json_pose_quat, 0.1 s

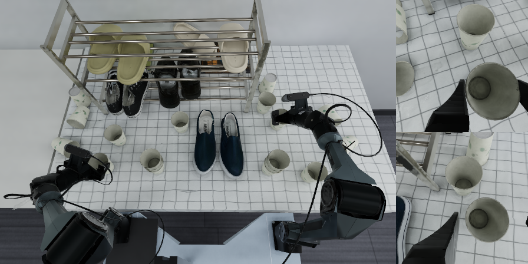R 426 -313 115, 58 10 -80, 17 -99 0, 99. L 206 384 101, 57 -18 -80, -29 -96 0, 72. Camera 1 -4 869, 41 3 -91, 4 -100 -2
{"right": {"position": [0.426, -0.313, 0.115], "rotation": [0.027, -0.946, -0.082, -0.311], "gripper": 0.099}, "left": {"position": [0.206, 0.384, 0.101], "rotation": [0.047, 0.939, -0.140, 0.310], "gripper": 0.072}}

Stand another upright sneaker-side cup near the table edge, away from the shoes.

{"right": {"position": [0.427, -0.314, 0.098], "rotation": [0.024, -0.947, -0.086, -0.309]}, "left": {"position": [0.207, 0.385, 0.093], "rotation": [0.046, 0.939, -0.143, 0.310], "gripper": 0.070}}
